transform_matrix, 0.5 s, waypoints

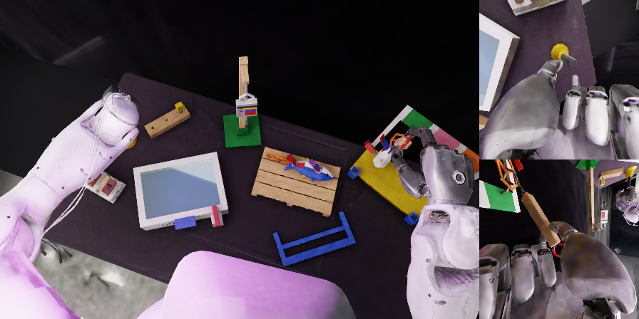R 542 -217 346, 64 41 -65, -77 37 -53, 16, tips -47 -81 193, -46 -107 194, -27 -77 97, -7 -80 91, 11 -88 81. L 500 471 127, -16 47 -87, 94 33 0, 35, tips -50 73 194, -49 116 194, -27 77 97, -6 80 92, 12 87 83. Camera 179 28 1032, 32 10 -94, 28 -96 0
right matrix: -0.025 -0.767 0.641 0.542 -0.837 0.367 0.407 -0.217 -0.547 -0.526 -0.651 0.346; gripper: 0.016; thumb: -0.047 -0.081 0.193; index: -0.046 -0.107 0.194; middle: -0.027 -0.077 0.097; ring: -0.007 -0.080 0.091; little: 0.011 -0.088 0.081
left matrix: -0.288 0.944 -0.160 0.500 0.819 0.330 0.470 0.471 0.496 0.004 -0.868 0.127; gripper: 0.035; thumb: -0.050 0.073 0.194; index: -0.049 0.116 0.194; middle: -0.027 0.077 0.097; ring: -0.006 0.080 0.092; little: 0.012 0.087 0.083

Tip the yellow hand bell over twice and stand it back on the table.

right matrix: -0.023 -0.768 0.640 0.541 -0.837 0.366 0.408 -0.217 -0.547 -0.526 -0.651 0.338; gripper: 0.000; thumb: -0.048 -0.080 0.194; index: -0.045 -0.107 0.194
left matrix: -0.289 0.944 -0.160 0.500 0.819 0.330 0.469 0.471 0.496 0.004 -0.868 0.126; gripper: 0.037; index: -0.048 0.115 0.194
